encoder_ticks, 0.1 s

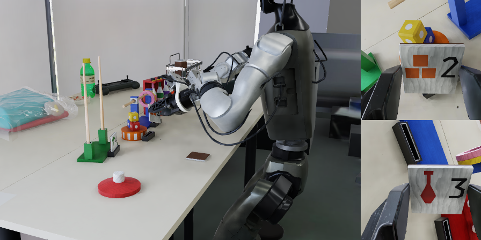R joints -43 -69 59 -28 26 33 -8, 338 -107 78, 77 39 -51, 63 -33 70, 45. L joints -29 44 -34 -36 -56 54 48, 326 87 84, 88 -15 -45, -33 -87 -36, 45. Camera -159 1178 400, 34 -90 -27, -93 -35 0
1559,1257,2719,1733,2345,2419,1958,45,1718,2548,1659,1635,1412,2662,2591,45

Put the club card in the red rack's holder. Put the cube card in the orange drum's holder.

1625,1270,2654,1783,2394,2346,1861,34,1795,2490,1600,1682,1591,2479,2615,34
